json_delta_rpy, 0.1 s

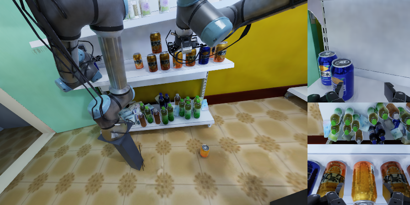R 391 145 827, 67 21 -71, -31 95 -1, 72. L 374 827 831, 76 56 -32, 60 -80 0, 74. Camera -261 41 997, 70 37 -61, 34 -92 -17

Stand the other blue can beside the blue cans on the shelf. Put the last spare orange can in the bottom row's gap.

{"right": {"position": {"x": -1.9, "y": -1.4, "z": -4.5}, "grip": 0.81}, "left": {"position": {"x": -0.3, "y": -6.0, "z": -0.6}, "rotation": {"roll": 0.0, "pitch": 0.0, "yaw": 0.2}, "grip": 0.84}}
